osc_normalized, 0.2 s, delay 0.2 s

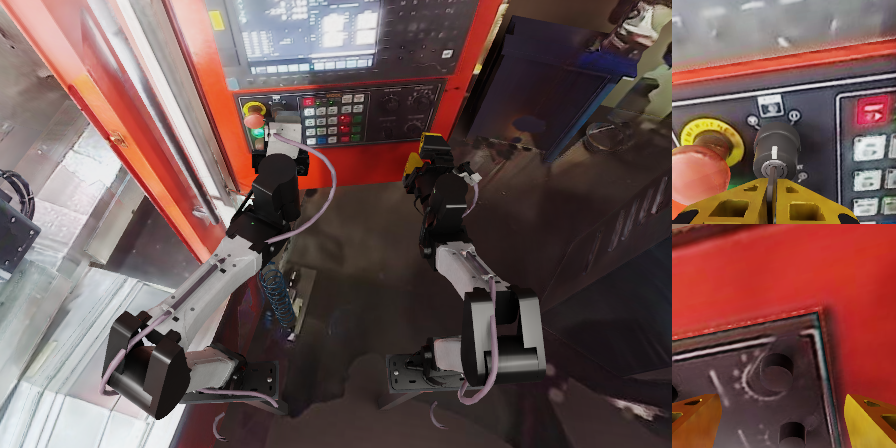R 424 -208 1297, 100 6 -2, -3 22 -97, 62. L 403 84 1399, 100 6 -2, 6 -99 -15, 3. Camera -119 5 2000, 46 -3 -89, -5 -100 1

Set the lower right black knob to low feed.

[0.055, 0.004, 0.013, 0.099, 0.000, 0.003, -0.33, 0.000, -0.002, -0.001, -0.549, -0.040, 0.002, 1.00]
